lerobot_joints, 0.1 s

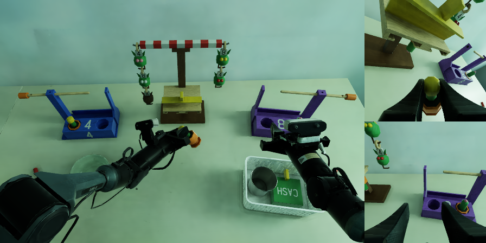R joints 5 73 -31 6 -13 -6, 366 -277 217, 92 5 -38, 5 -100 0, 47. L joints -34 111 -50 7 -38 -46, 407 0 137, 74 -60 -32, -30 -71 63, 22. Camera 16 -12 766, 56 1 -83, 0 -100 -2
{"right_j1.pos": 5.4, "right_j2.pos": 73.2, "right_j3.pos": -31.2, "right_j4.pos": 6.0, "right_j5.pos": -12.6, "right_j6.pos": -5.7, "right_grip.pos": 47, "left_j1.pos": -34.1, "left_j2.pos": 111.3, "left_j3.pos": -49.8, "left_j4.pos": 7.2, "left_j5.pos": -37.6, "left_j6.pos": -46.5, "left_grip.pos": 22}

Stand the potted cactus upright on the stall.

{"right_j1.pos": 5.5, "right_j2.pos": 72.9, "right_j3.pos": -31.2, "right_j4.pos": 5.6, "right_j5.pos": -12.5, "right_j6.pos": -5.5, "right_grip.pos": 46, "left_j1.pos": -33.1, "left_j2.pos": 112.7, "left_j3.pos": -51.8, "left_j4.pos": 11.4, "left_j5.pos": -34.4, "left_j6.pos": -37.3, "left_grip.pos": 11}
